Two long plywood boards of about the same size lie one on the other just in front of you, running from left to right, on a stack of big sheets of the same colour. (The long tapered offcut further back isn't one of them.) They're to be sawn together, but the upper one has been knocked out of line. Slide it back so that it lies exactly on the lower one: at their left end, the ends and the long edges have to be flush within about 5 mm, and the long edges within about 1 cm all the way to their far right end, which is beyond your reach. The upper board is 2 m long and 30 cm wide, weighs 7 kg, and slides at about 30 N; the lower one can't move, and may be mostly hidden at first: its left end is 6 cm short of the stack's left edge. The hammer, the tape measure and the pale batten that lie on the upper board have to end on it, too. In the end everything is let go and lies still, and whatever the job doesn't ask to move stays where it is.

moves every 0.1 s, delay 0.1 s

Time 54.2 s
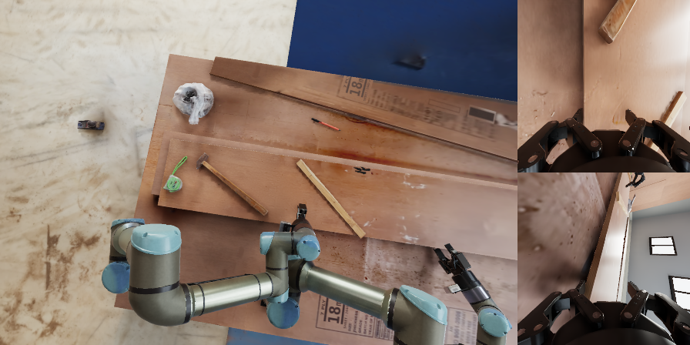C584 R689784206466538586486408536088 L542793235504596529515470594088

R499498506 L498498507
R499498506 L498498507
R500500500 L500500500
R500500500
R500500499 L502501496
L502501496
L502500497
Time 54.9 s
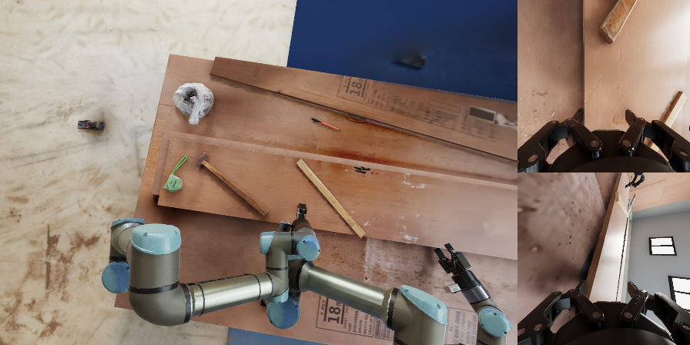C584 R689783207466538586486408535088 L542793235504595529515470594087

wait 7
L500500501
L500501502499501500500
L500501503
R500500501 L500501503
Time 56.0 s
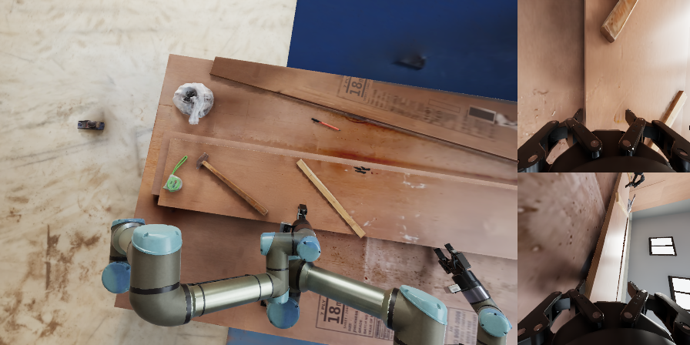C584 R689783206466538586486408535088 L542793235504596529515470594087

R500500502 L500500502
R500499502 L500500502
R500499503 L500500503
R499499503 L499500503
R499499503 L499500503
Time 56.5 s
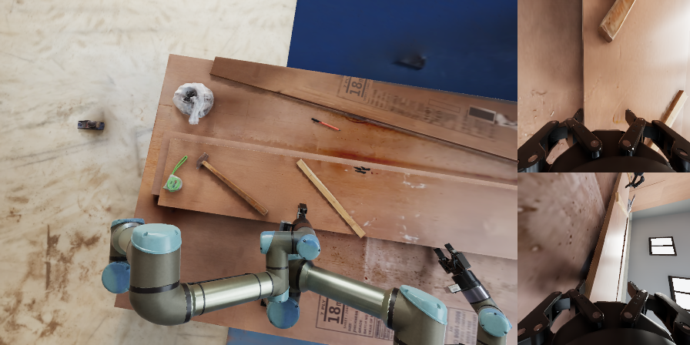C584 R689783207466538586486408535088 L542793235505596529515471594087

R499499503 L499500503
R499499502 L499500503
R499499502 L499500503
R499499502 L499500503
R499499503 L499500503
R499499503 L499500503
R499499502 L499500503
R499499502 L499500503
R499499502 L499500503
R499499503 L499500503
R499499503 L499500503
R499499502 L499500503
R499498503 L499500504
R499498503 L499499504
R499498504 L498499505
R498498504 L498499506
R498498504 L498499506
R498498504 L498499505
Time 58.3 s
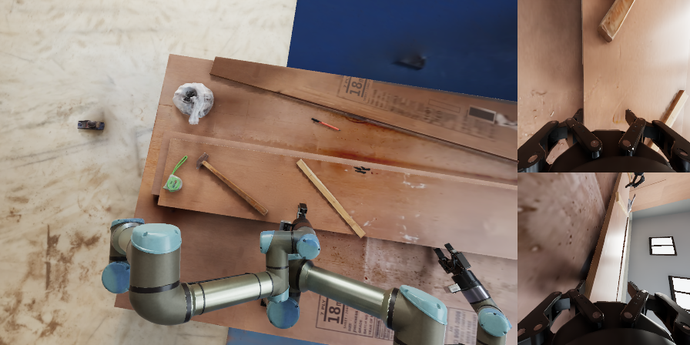C584 R689783207466538586486408536088 L542793235505596528516471595088

R500500500 L500500500
R500500500
hold
hold
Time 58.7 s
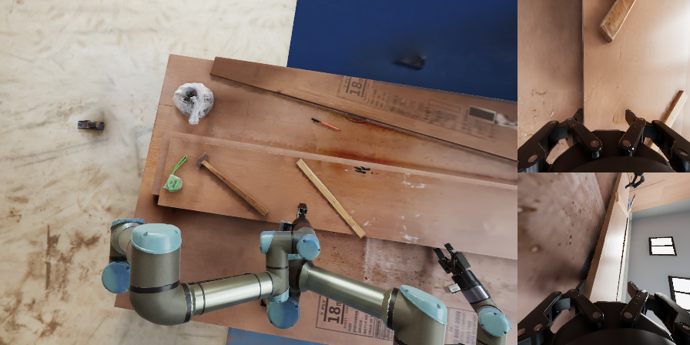C584 R689783207466538586486408535088 L542793236505596529515471594087

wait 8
R501498496 L499498496
R503495491 L499495492
R510486485 L498486487
R516479483 L498478485
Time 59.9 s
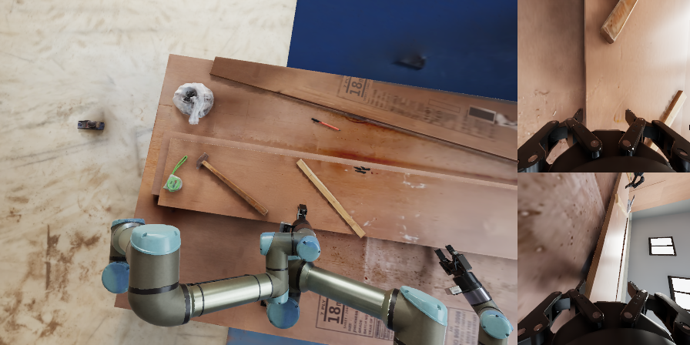C584 R690781204466538586486408535088 L542791233504596529515471594087

R512484488 L498483489
R505493495 L499492495
L500499499
hold
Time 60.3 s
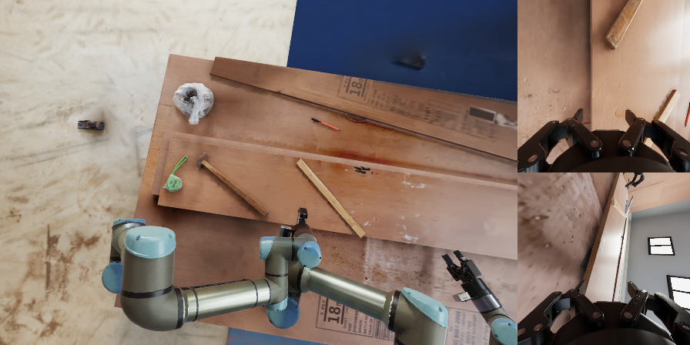C584 R693777201466538586486408535088 L541787231504596529515471594087

hold
R510500498492505497460 L500498496497501500460
R521501495484509494460 L500497494495501500460
R536501492472516489460 L499495490492500501460
R528500494479512491460 L499495494494499501460
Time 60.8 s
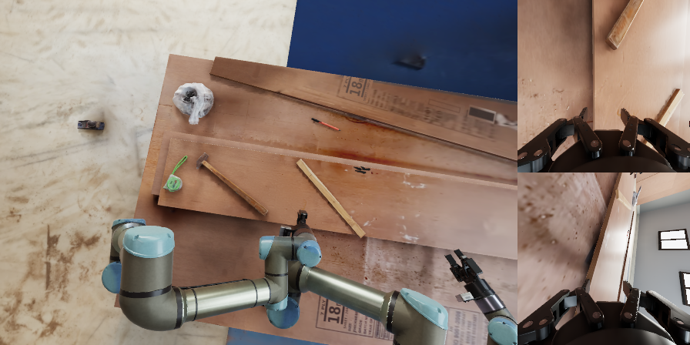C584 R698778199475551582485414548064 L541786229504597525516475595063

R535500492473517489460 L499494491493499501460
R544505489466520487460 L499497489492500501460
R559507486454527482469 L499497485489500502466
R557511485456526483483 L499502486489500502481
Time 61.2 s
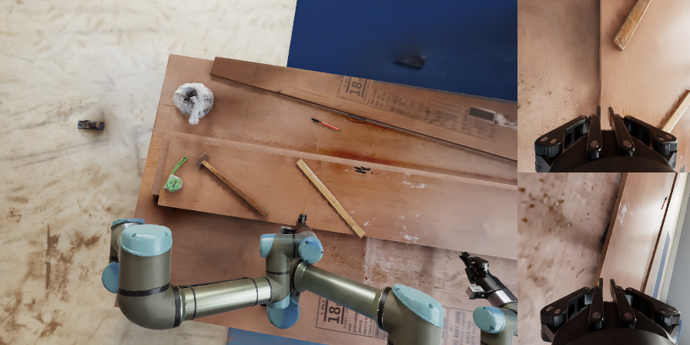C584 R713780195502581558489443581011 L541785225503599515516484598013

R553512486460524484495 L499505487489499502492
R542513489468519487500 L499509489491500502500
R533513491474515490500 L499508492493500501500
R520513494484510494500 L499511495496500501500
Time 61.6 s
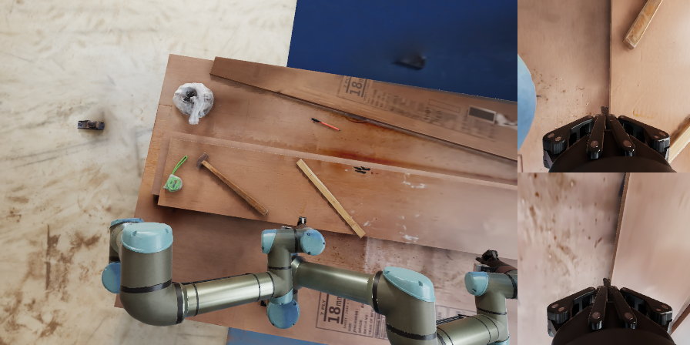C584 R731785190529595509508488599000 L540786220501600503516497599000

R514513497490506496500 L499513497
R506514500496502498500 L499516499
R503514501 L499516500
R501512501 L500514500
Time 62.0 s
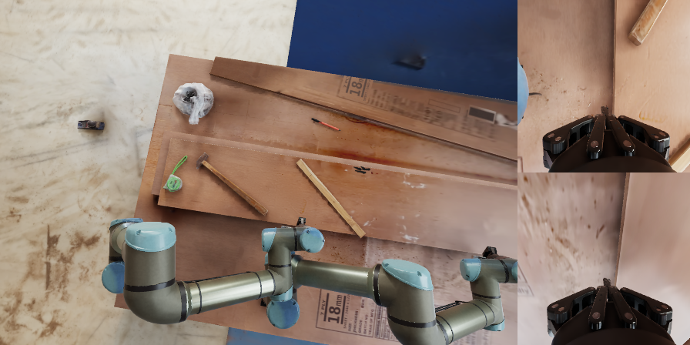C584 R736790189534594495515500599000 L540790219500600500516500599000

R499511501 L499512500
R499507501 L499508500
R499503501 L499505500
L500502500
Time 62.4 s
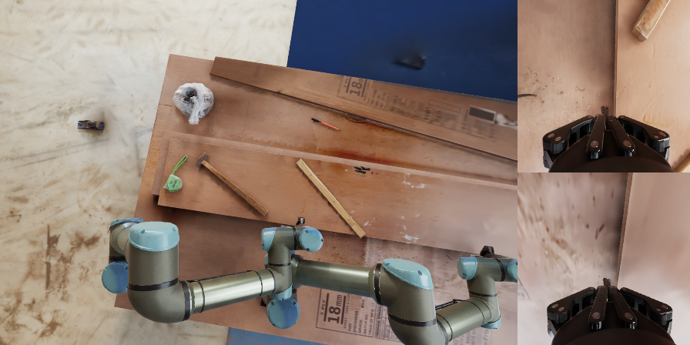C584 R736792189534594495515500599000 L540793219500600500516500599000

L500502500
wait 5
R500501502 L500500502
R500501503 L500500504
R501500504 L500500506
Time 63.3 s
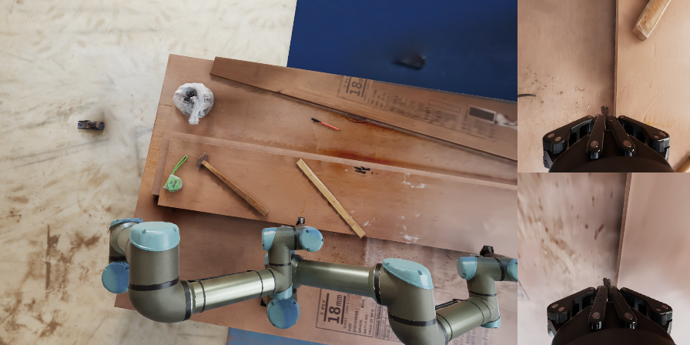C584 R736793190534594495515500599000 L540793220500600500515500599000

R502499504 L501500506
R502499504 L501500504
R501499503 L500500503
R500499502 L499500504
